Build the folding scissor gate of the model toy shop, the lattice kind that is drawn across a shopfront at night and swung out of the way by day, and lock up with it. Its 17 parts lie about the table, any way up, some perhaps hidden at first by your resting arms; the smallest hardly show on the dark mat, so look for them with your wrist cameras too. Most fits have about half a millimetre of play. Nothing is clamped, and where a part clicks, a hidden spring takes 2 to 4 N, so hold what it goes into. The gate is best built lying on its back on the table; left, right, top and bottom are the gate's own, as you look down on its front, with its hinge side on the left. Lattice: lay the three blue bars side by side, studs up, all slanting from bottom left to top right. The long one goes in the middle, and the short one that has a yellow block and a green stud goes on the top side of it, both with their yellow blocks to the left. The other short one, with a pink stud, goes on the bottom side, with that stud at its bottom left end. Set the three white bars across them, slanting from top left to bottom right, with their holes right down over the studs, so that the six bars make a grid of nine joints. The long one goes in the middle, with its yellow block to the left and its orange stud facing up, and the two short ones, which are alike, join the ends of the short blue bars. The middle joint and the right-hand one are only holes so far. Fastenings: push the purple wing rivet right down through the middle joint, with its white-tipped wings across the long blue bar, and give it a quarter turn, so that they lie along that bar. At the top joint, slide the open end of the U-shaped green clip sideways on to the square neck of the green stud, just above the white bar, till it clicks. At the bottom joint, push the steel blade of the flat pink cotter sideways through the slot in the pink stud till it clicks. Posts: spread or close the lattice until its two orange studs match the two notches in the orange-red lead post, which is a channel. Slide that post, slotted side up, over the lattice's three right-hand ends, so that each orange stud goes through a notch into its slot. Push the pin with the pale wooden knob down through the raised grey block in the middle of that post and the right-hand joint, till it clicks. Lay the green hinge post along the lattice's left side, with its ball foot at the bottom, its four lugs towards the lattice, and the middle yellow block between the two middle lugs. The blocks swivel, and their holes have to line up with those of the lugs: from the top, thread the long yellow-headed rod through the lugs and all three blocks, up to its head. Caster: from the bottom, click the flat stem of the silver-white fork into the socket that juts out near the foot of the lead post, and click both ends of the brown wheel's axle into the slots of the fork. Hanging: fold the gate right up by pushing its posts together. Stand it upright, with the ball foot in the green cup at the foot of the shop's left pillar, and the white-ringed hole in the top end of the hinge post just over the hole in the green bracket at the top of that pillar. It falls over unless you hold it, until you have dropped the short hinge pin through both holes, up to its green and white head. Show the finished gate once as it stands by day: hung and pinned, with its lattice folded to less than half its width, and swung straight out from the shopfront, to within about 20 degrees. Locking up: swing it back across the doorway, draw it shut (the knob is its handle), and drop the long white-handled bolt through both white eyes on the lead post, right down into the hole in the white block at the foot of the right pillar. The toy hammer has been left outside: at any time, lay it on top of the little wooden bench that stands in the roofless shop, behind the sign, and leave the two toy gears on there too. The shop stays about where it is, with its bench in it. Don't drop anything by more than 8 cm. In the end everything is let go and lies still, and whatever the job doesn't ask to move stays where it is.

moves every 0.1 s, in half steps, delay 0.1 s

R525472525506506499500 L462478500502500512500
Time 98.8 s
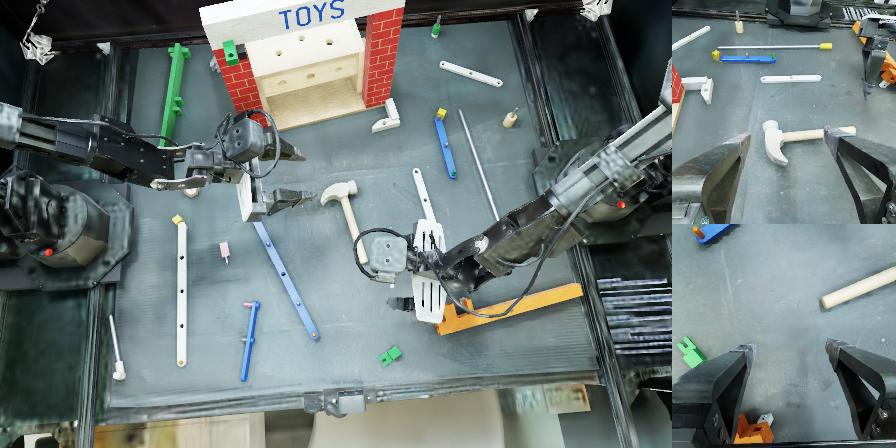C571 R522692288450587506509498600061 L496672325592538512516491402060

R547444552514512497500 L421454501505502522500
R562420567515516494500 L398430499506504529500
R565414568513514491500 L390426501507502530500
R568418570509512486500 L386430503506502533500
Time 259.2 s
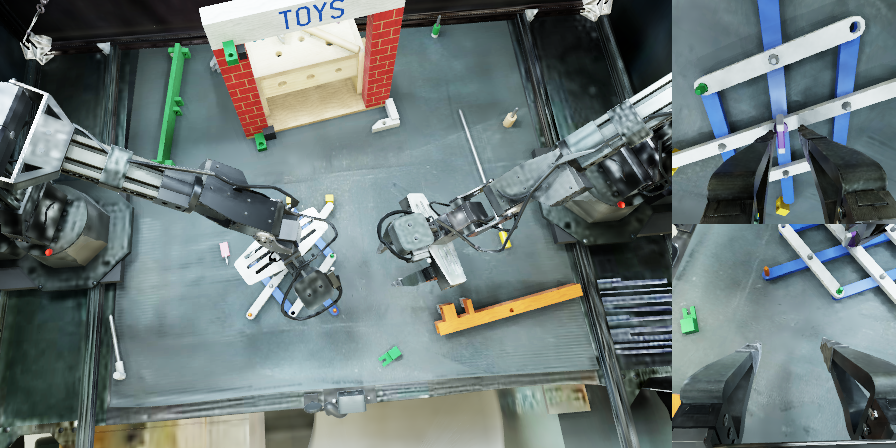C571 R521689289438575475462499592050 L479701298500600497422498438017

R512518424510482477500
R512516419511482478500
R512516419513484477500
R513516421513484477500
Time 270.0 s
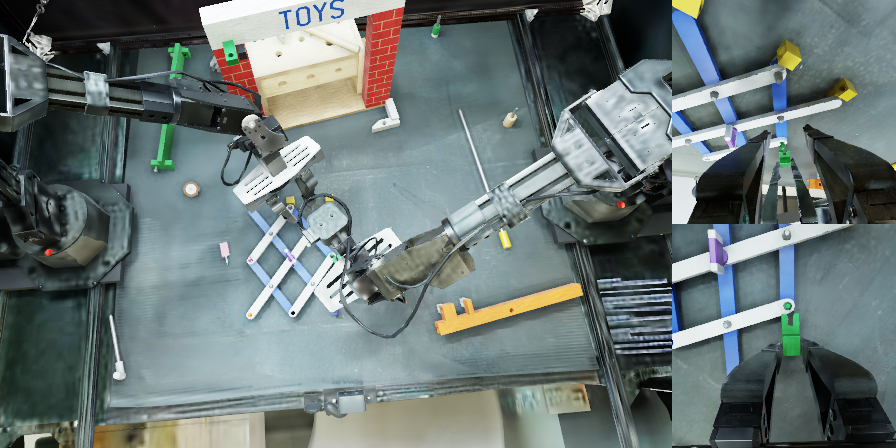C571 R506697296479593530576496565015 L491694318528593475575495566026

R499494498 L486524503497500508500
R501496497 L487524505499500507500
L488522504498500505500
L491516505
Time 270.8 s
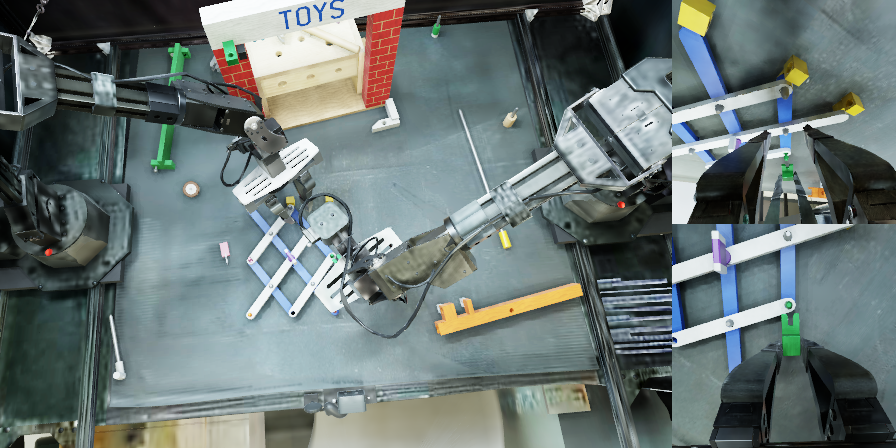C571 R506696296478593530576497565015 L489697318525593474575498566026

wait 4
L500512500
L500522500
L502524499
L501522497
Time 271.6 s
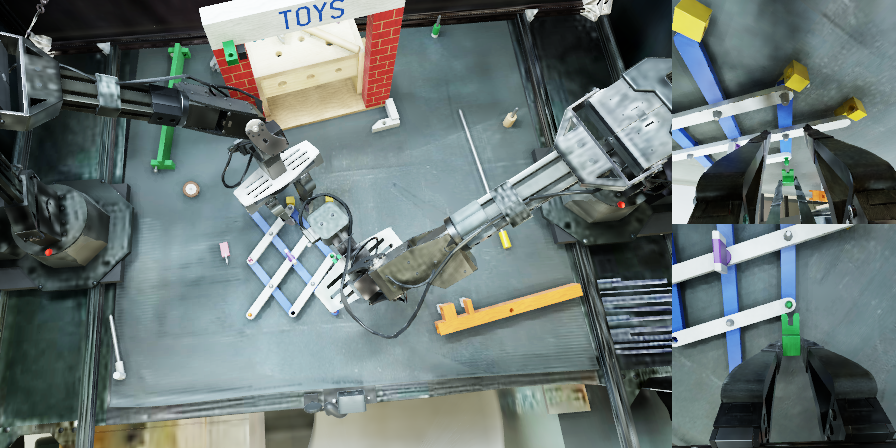C571 R506696296478593530576497565015 L489700318525593474575498566026

L501518497
L501518497
L501518497
L501516497
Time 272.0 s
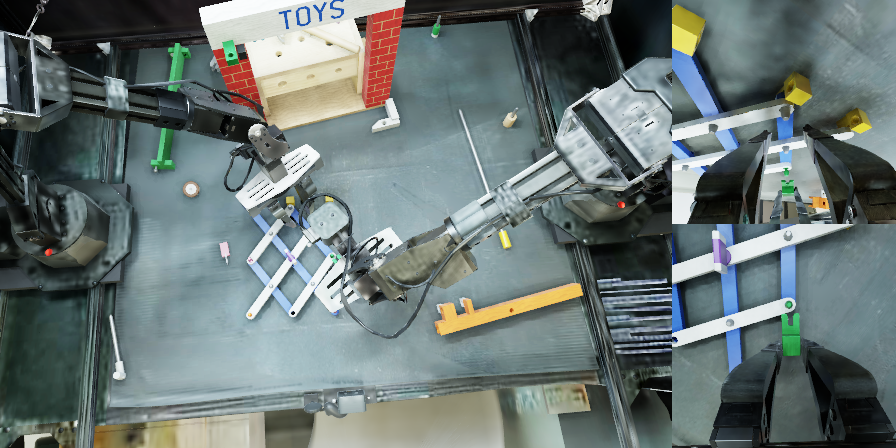C571 R506696296478593530576497565015 L489703318526593474575498566026

L501512497
L499506498
hold
hold
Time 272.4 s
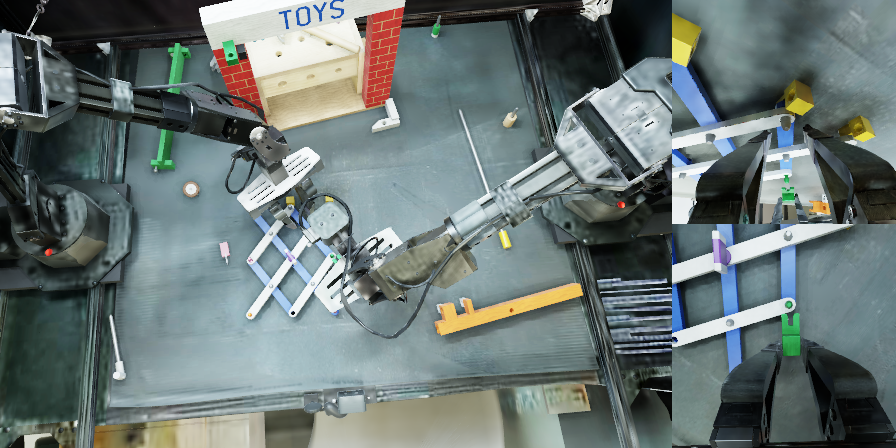C571 R506696296478593530576497565015 L489704318525593474575498566026

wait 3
L502500499498500501481
L502500499498500501481
L499500498500500500490
L500500500500500500495
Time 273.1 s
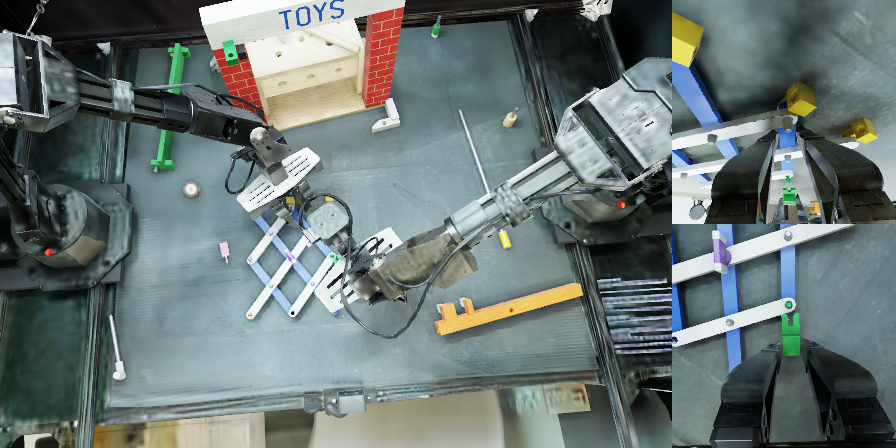C571 R506696296478593530576497565015 L489705318525593474575498566014

L502498499500502500495
L500500500500500500495
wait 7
R498506501
R496510502
R496518500
R496518502
R499516503
R502514504
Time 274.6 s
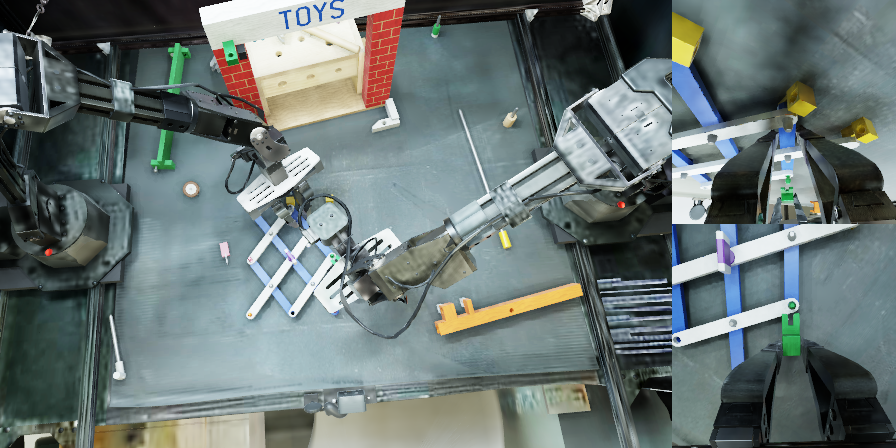C571 R505697295477593529576498565015 L489705318525593474575498566014

R502516504
R502514504
R502514504
R499510503
R501508502
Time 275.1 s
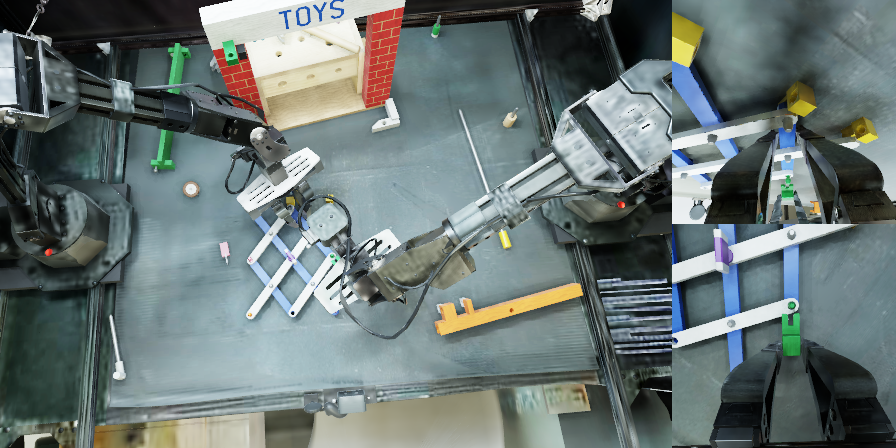C571 R505698296478593530576497565015 L489705318525593474575498566014

R499504503
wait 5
R501502502497504499490
R501504502496504497490
R501504502
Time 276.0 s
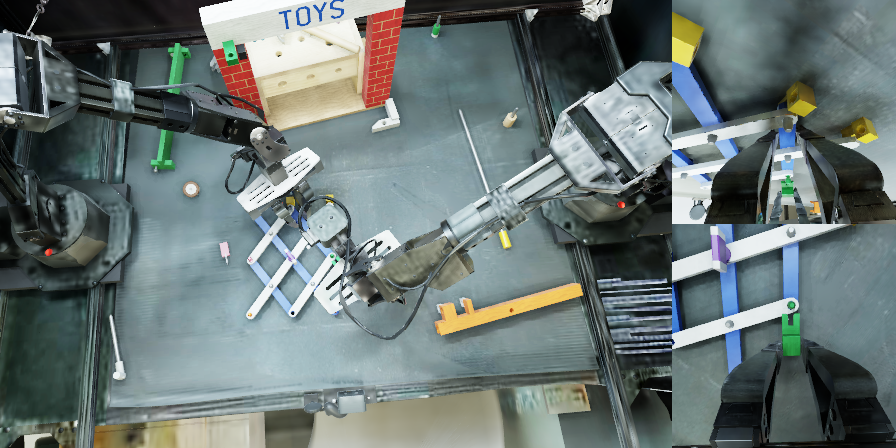C571 R505699296479593529577497564015 L489705318525593474575498566014

hold
hold
hold
hold
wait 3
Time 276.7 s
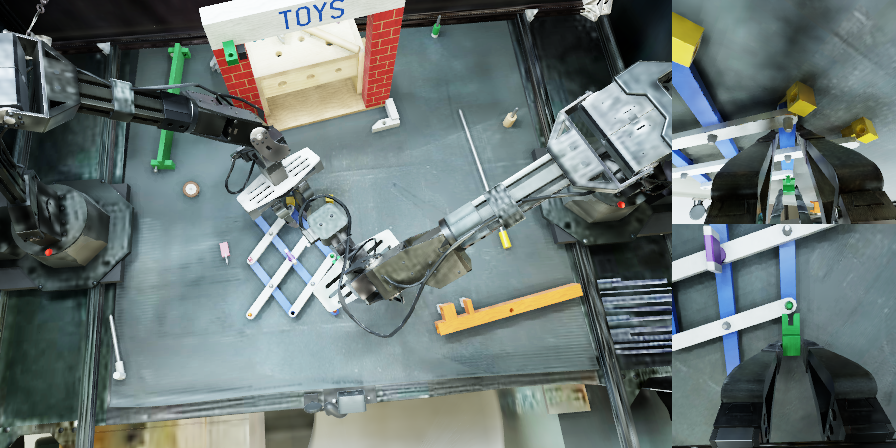C571 R505699296480594529577497563015 L489705318525593474575498566014

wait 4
R498500501
R496500502
hold
R497500504
R497500504
R496500505
R497500506
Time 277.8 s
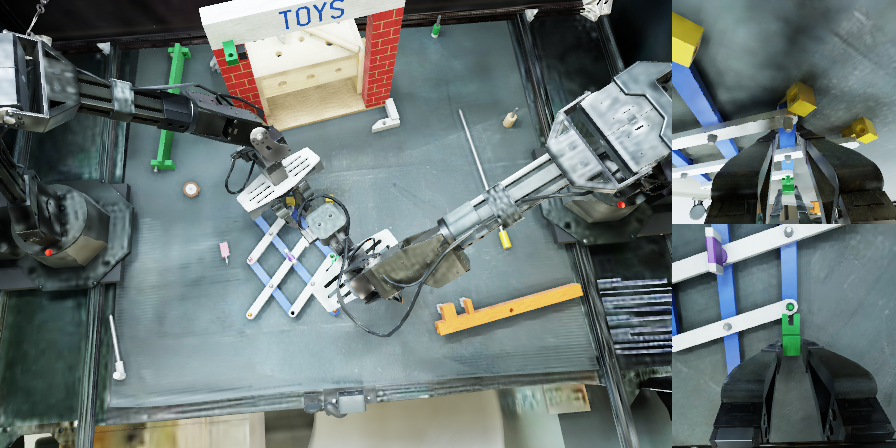C571 R505699296480594529577497564015 L489705318525593474575498566014

R496500505
R496500505
R497500504
R495500507
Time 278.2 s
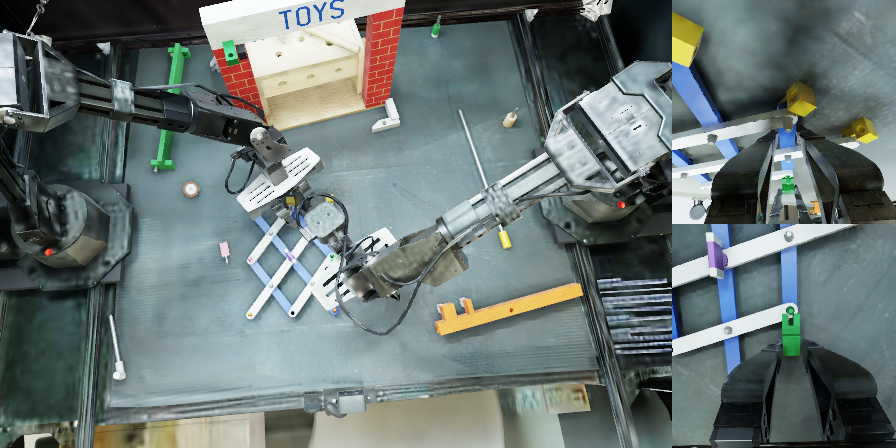C571 R504699297480594529577497564015 L489705318525593474575498566014

R490500512
R490500515
R488500515
R491500514
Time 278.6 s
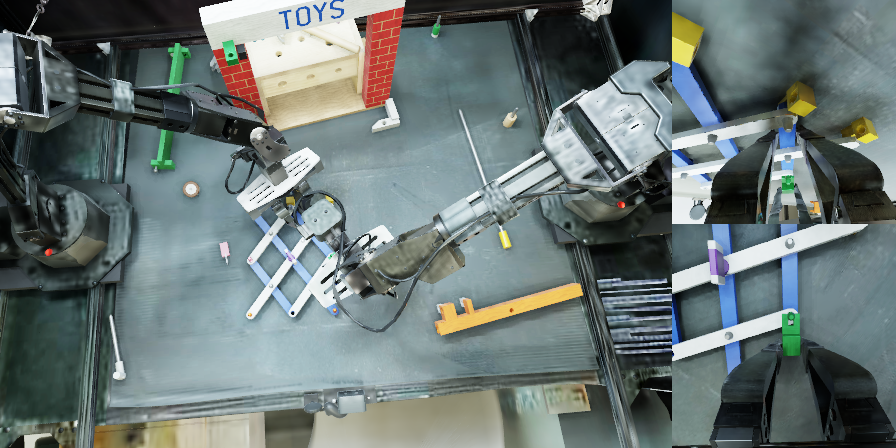C571 R504699297480594529577497564015 L489705318525593474575498566014

R491500514
R492500511
R495500507
R497500504
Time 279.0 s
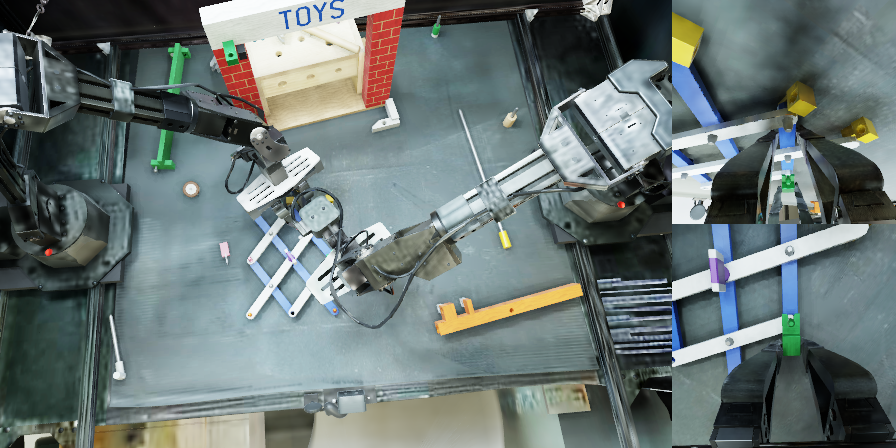C571 R503699299480594529577497564015 L489705318525593474575498566014

R497500504
R497500504
R497500504
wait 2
R500498500
R502496499500498500490
R502496499500498500514 L500500500500500500514
R502496499500500500513 L500500500500500500513
R502496499501500502510 L500500500500500500509
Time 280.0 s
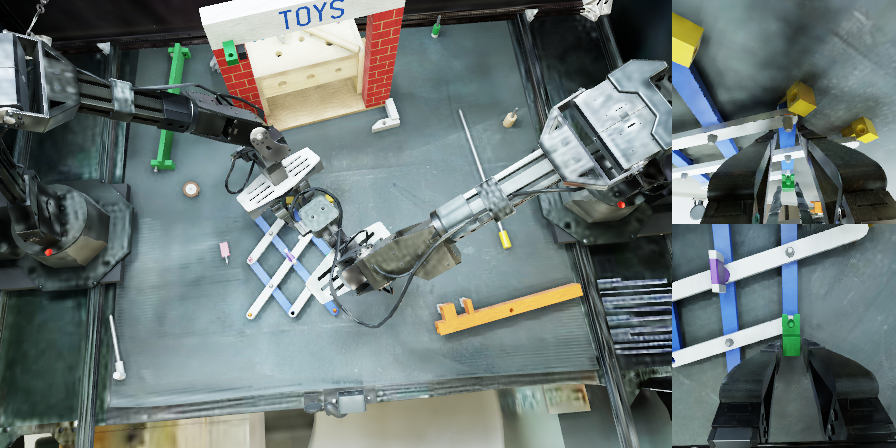C571 R502699299480594529577497564025 L489705318525593474575498566025

R503496494
R505496493
R507498492
R507498492
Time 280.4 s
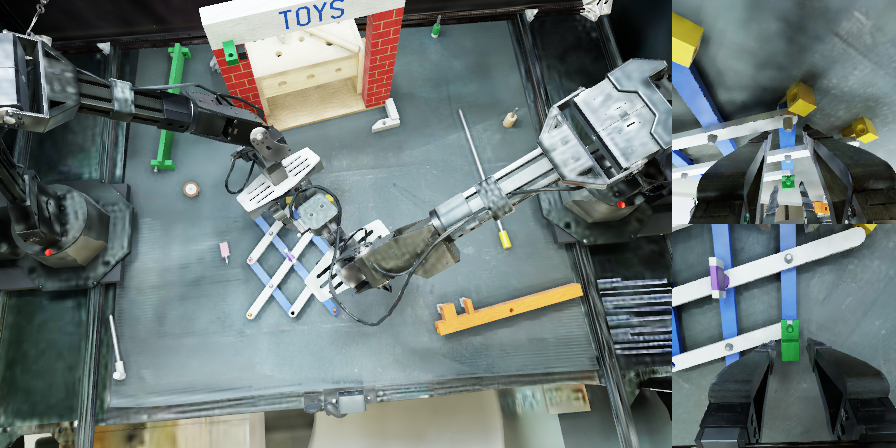C571 R502699300479593529577497564026 L489705318525593474575498566026

R505498493
R505498493
R503496494
R502496495
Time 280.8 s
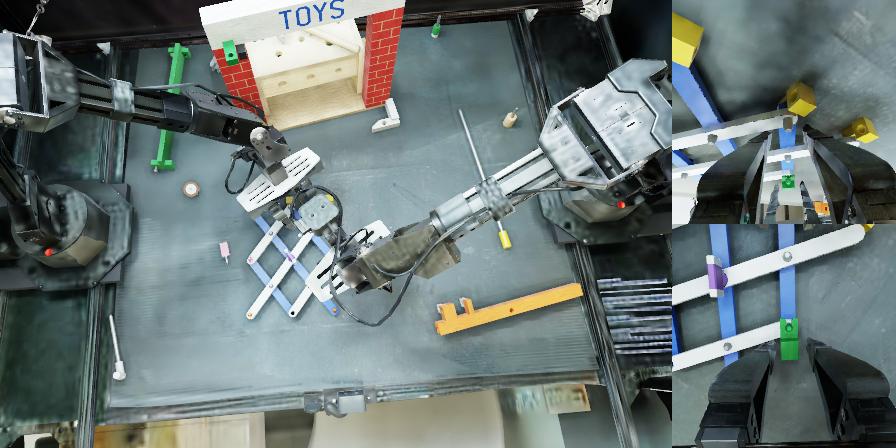C571 R503699299480593529577497564026 L489705318525593474575498566026

R503496496
hold
R500496500
hold
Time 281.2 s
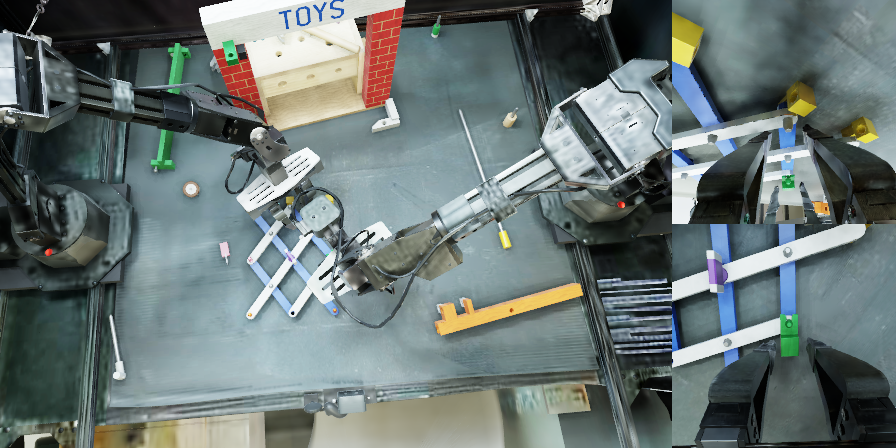C571 R503699299479593529577497564026 L489705318525593474575498566026

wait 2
R497488499 L500488500
R497476499 L500476500
R497462499 L503460501
R496450497 L508442503
R490446494501488497500 L501432497503512494500
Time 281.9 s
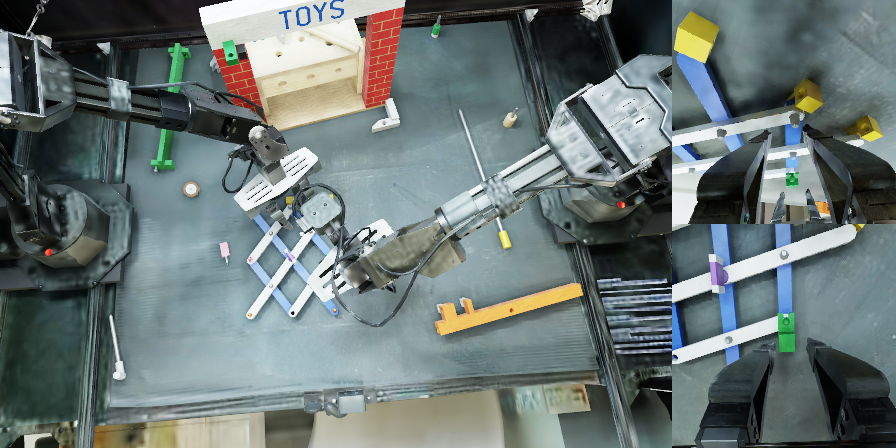C571 R503694299480593530577497563026 L487702317523594473575501566026

R485448492503476494500 L493430490506522490500
R482464491507466492500 L484446486509534486500
R482478491509462491500 L477464483510542484500
R484490490511458490500 L468480478509544486500
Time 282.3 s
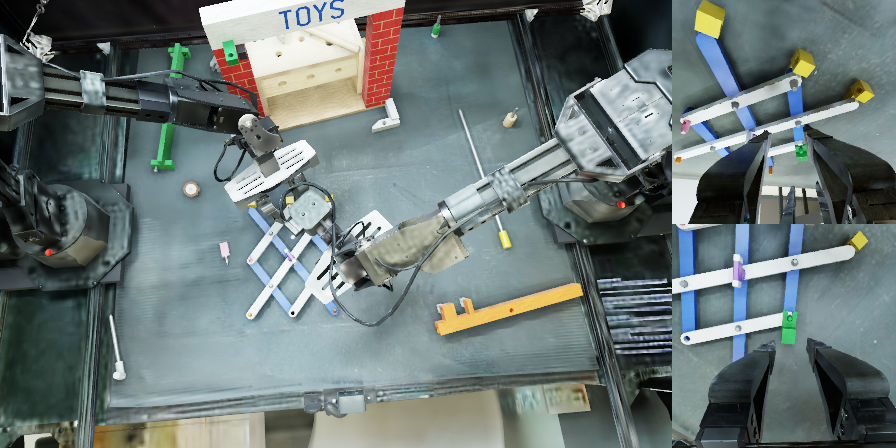C571 R502688298479593530564490576026 L485693316524593473585493552026

R483498489511458487500 L465486476509544486500
R483506489511458487500 L463488477509544486500
R483510489511458487500 L463488477507544487500
R483512489510456485500 L463488477507544487500
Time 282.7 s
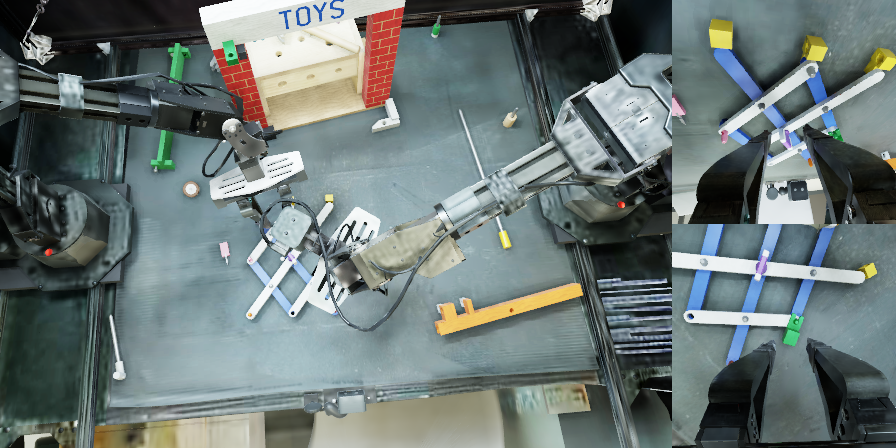C571 R499687297478593530541481589026 L479692312522593471595485526026

R483512489510456485500 L463488477507544487500
R484512490510458485500 L463488477507544487500
R484512490511458487500 L463490477507544487500
R483510489511458487500 L463490477507544487500
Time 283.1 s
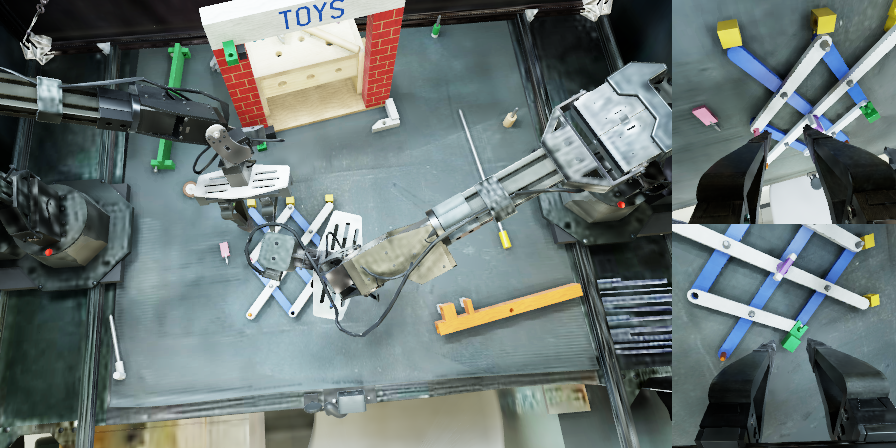C571 R497687295478593530514472595026 L473691307521593469597478499026

R480510488511458487500 L465490476506546486500
R481510490511458487500 L463490477506546486500
R483510489511458487500 L463492477506544486500
R484510490510458485500 L463492477507544487500
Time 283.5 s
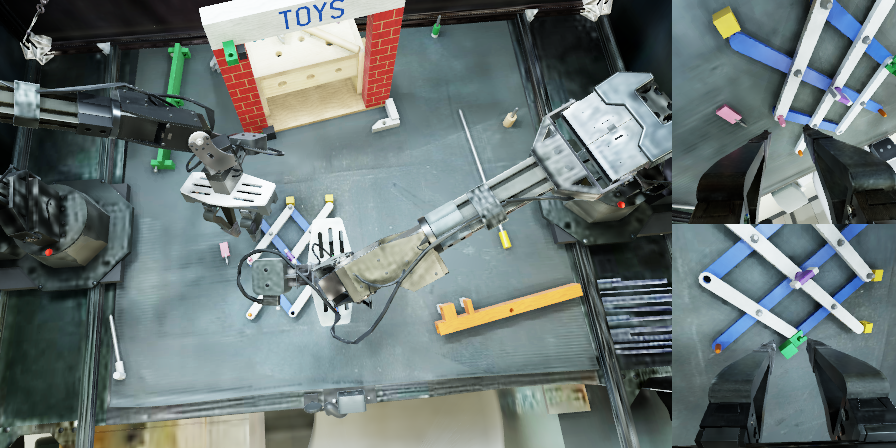C571 R494688293477592531486466593026 L466690303520592467591470472026

R483510489512458485500 L462492475507544487500
R483512489513458486500 L463492477506544486500
R483512489511458487500 L461494477506546486500
R483510489511456487500 L462494479506546486500
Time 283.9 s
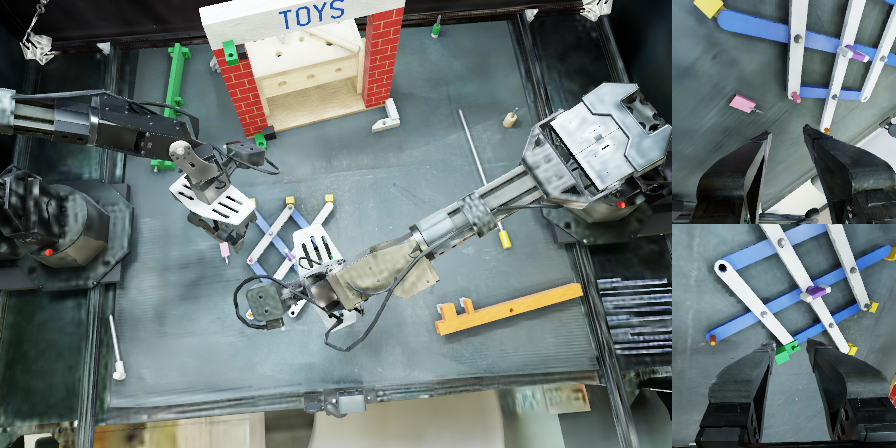C571 R492688292476592531460461583026 L459689299518592466577465447026

R483510489510458485500 L464494478505546488500
R483510489510458485500 L467496481505544488500
R483510489509458486500 L469498484504544487500
R483510489509458486500 L471502488504544487500
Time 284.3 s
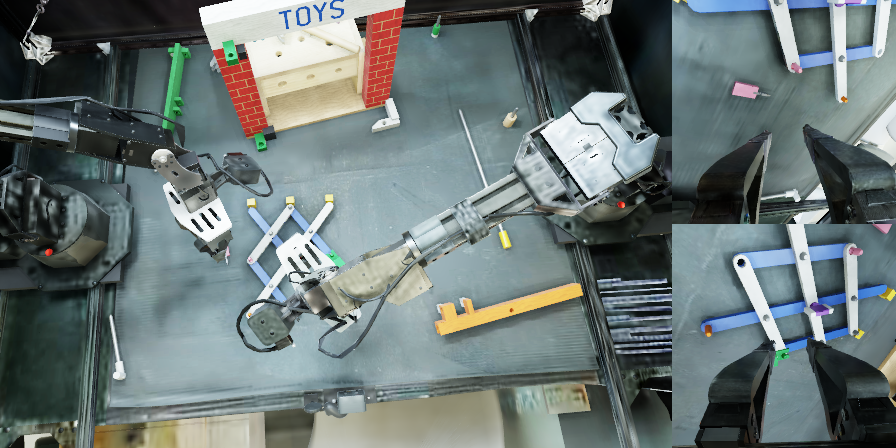C571 R490689290476592531436461566026 L453688295516592464557462427026

R485510488510458485500 L475502491504544487500
R485510488511458487500 L480504492504546487500
R485512488511458487500 L484504495504546487500
R484510486510458488500 L489506497504544487500
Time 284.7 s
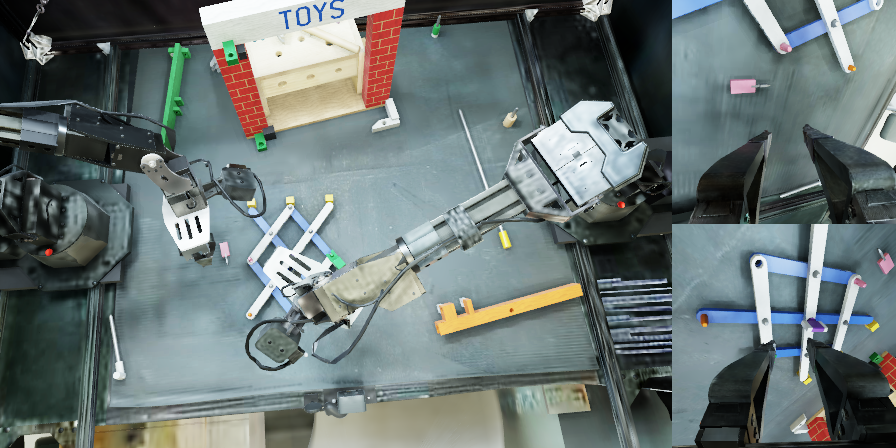C571 R488690289475592531418463544026 L449689294514592463531460414026

R483508489510458485500 L493504499506544486500
R483508489510458485500 L496504500505544484500
R484510490510458485500 L498504501505544484500
R485510488509458486500 L499506503505542484506
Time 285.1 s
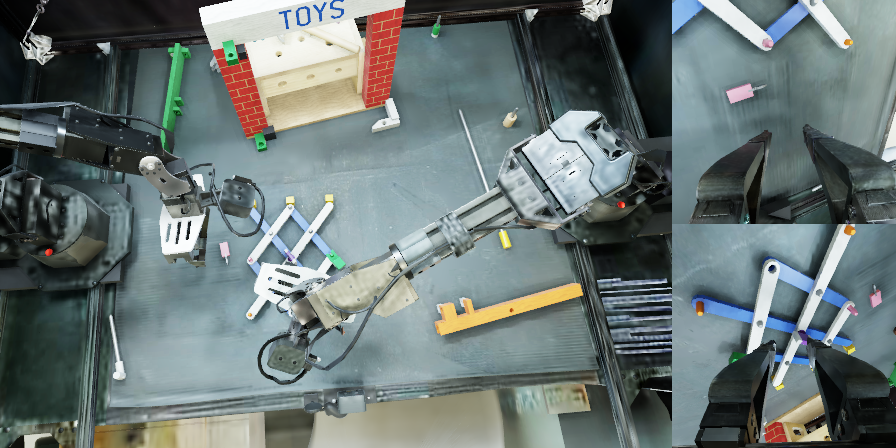C571 R485690287474592530407468518026 L447690294512592462503462408026

R485512488509458486500 L499506503506542486506
R485512488510458485500 L500508504508542485505
R486510487510458485500 L500508504508542485500
R486510487510458485500 L503510505506544486500
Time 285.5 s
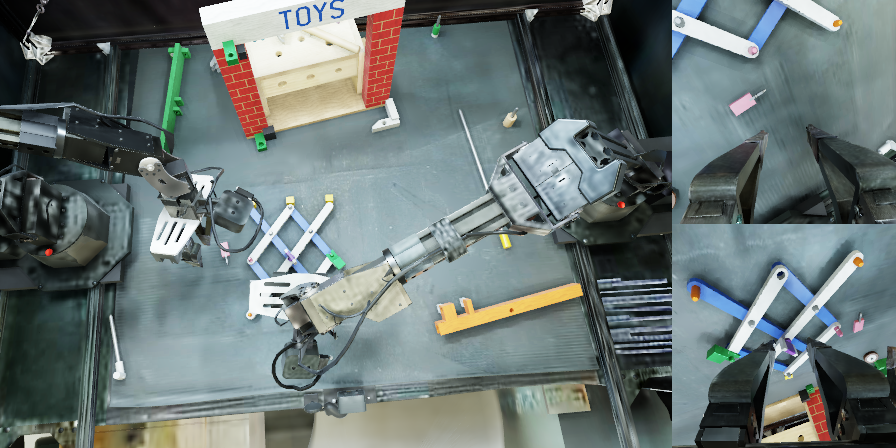C571 R483691286474592530404475491026 L447691295512592463476467409033

R486510487509458486500 L504510507506544486500
R485510488509458486500 L504510507506544486500
R485510488510458485500 L505510506506542486500
R485510490510458485500 L505512509504542487506
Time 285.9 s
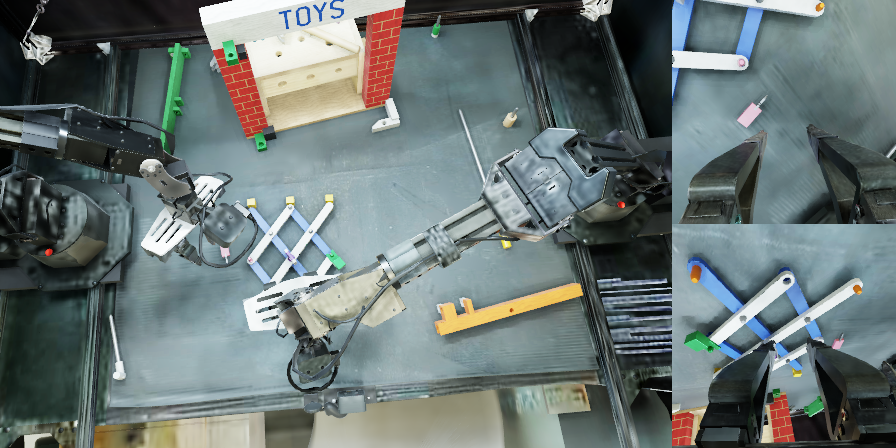C571 R481691284473592529408485464026 L447692296511593464448474418033

R485510490510458485500 L506514511505542488506
R487510489509458486500 L507514514505540488500
R487510489509458486500 L509514513504540487500
R491518491506470490500 L512512514504540487500
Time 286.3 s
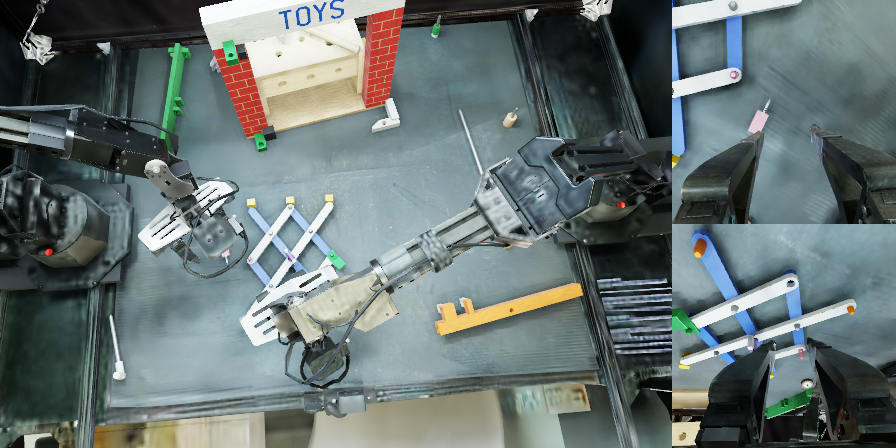C571 R479692283473592528420495440026 L447694298509593465426482435038

R494524492503482494500 L513512516504540487500
R495518494503492496500 L510508511503526492500
R497518495 L513506511504524491500
R498516496 L515506512505530488500
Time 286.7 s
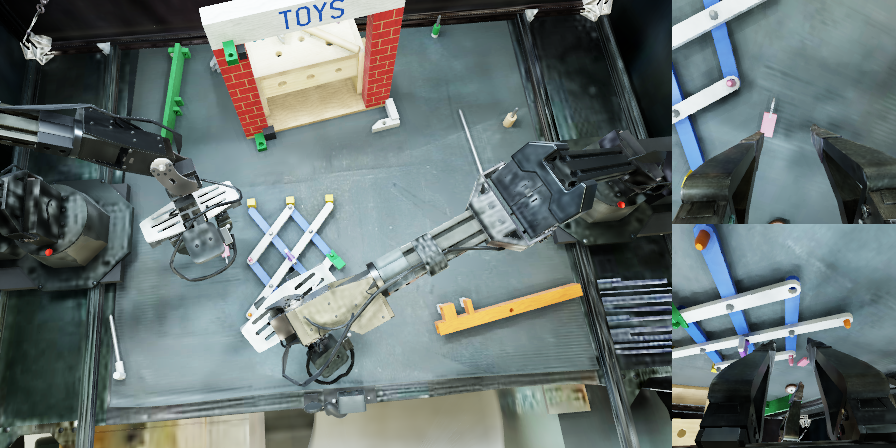C571 R479694282474592528424498435026 L447696300507593465413489452038

R498514496 L515504512503524489500
R498516496 L515506512502524490500
R499516498 L517506516503530489500
R499514498 L515504512503524492500
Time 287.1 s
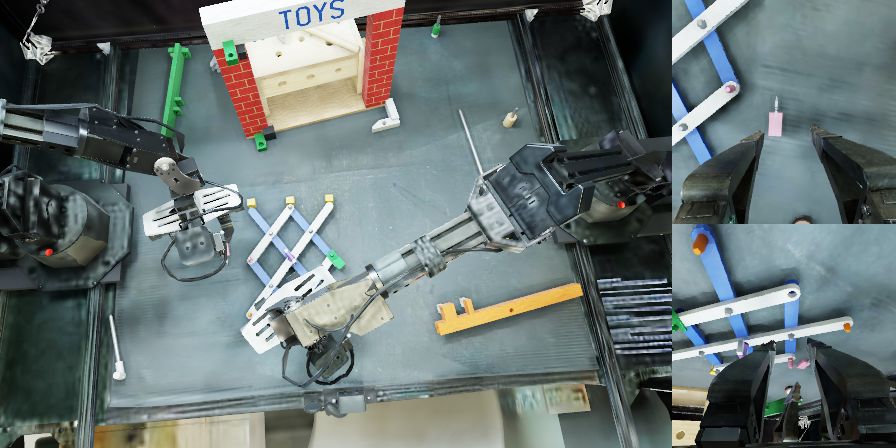C571 R479695282474592528424498435026 L448697302506594466405495469038

R499514498 L514502509502510495500
R500514500 L509500504
R500512500 L509500504
R500512500 L508498503
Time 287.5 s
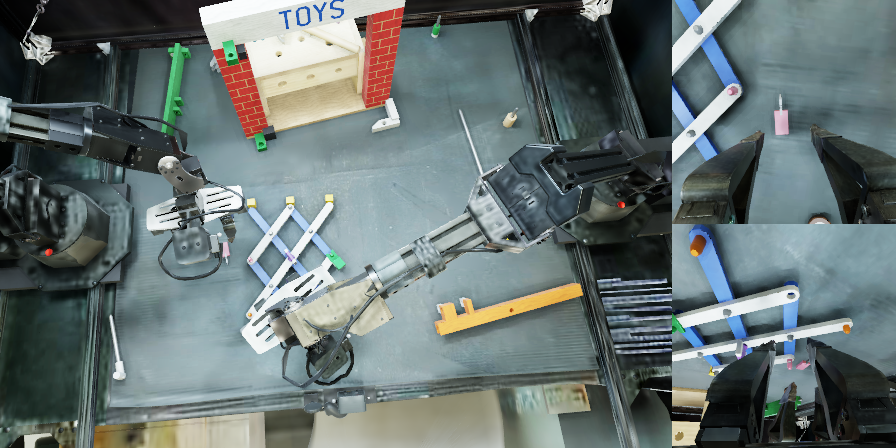C571 R478696282474592528424498435026 L449698303507594467404497473038

R500508500 L506500503
R500504500 L506498503
L504498503
hold
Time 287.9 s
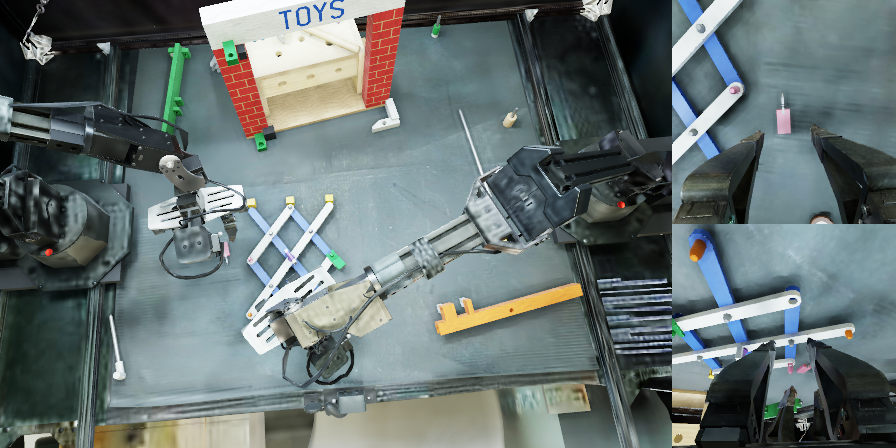C571 R479697282474592528424499435026 L449697303507594467404498473038

hold
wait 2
L500514500
L499524498
L499526498
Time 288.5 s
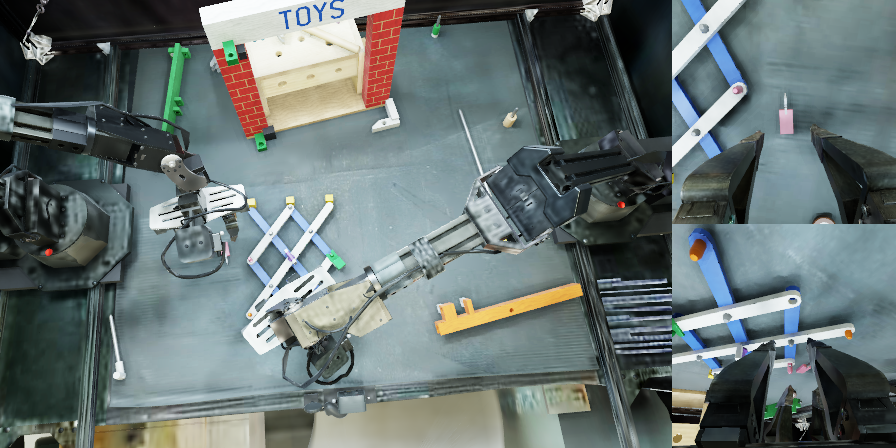C571 R479697282474592528425499434026 L450699303508594467404499473038

L493526499
L490524498
L487524498
L487522498
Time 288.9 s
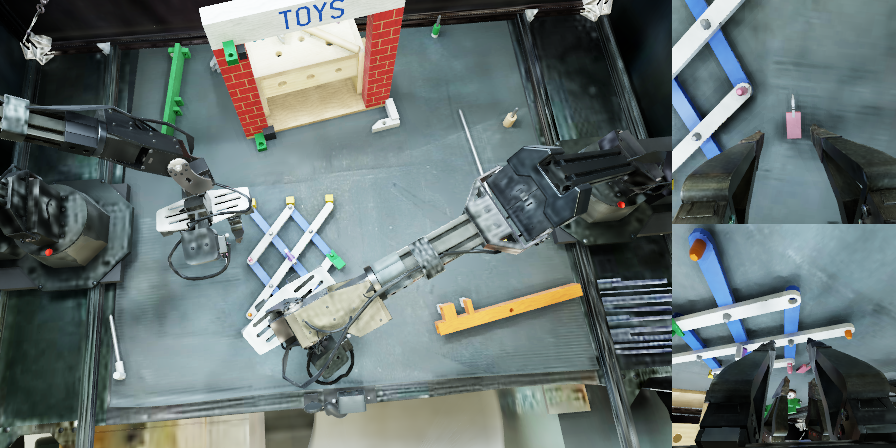C571 R479697282474592528425499434026 L451702303509594467404499473038

L487522498
L487522498
L487518498
L487512498
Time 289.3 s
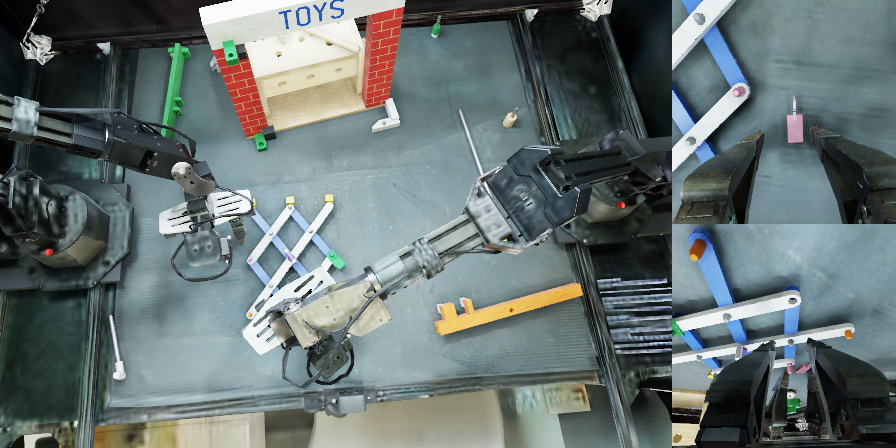C571 R479697282474592528425499434026 L452704303509594467404499473038

L487510496
L487506498
L487506498
L490504498
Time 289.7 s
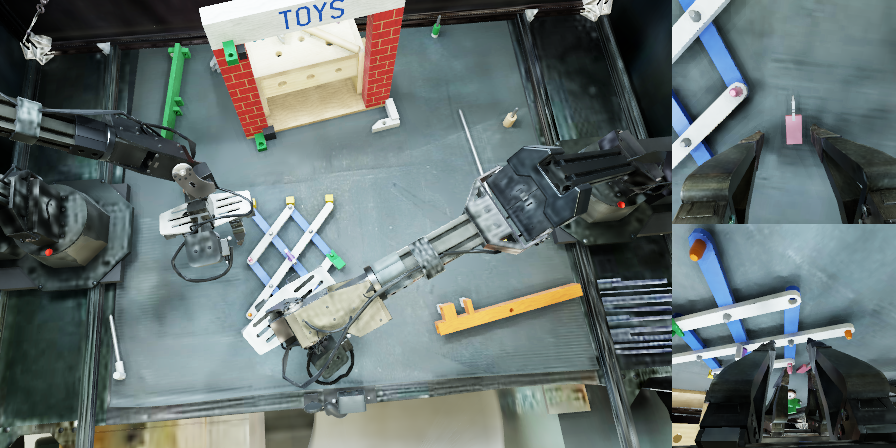C571 R479697282474593528425499434026 L451705303508594467404499473038

L493504499
L497502499500502500468
L499500498500502500468
L499500498500502500481
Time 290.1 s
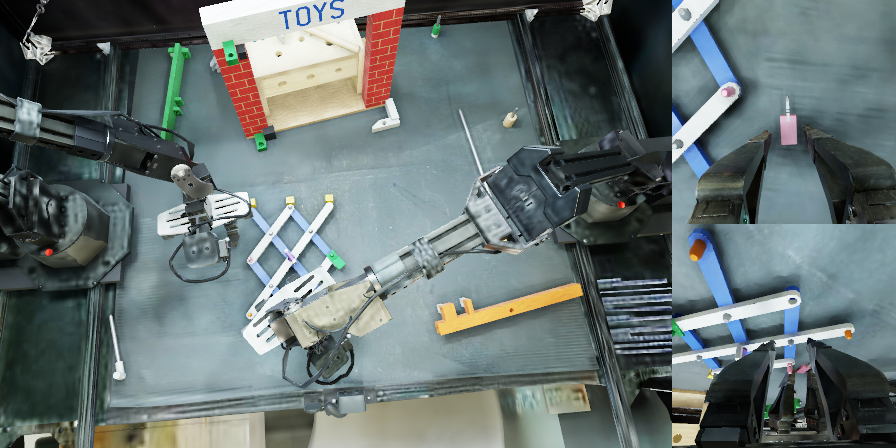C571 R479697282474593528425499434026 L450706303508594467404498473013

L499500498500500500494
L499500498500500500494
L500500500500500500494
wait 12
R498512501
R498520501
R497524504499500503500
R499526507
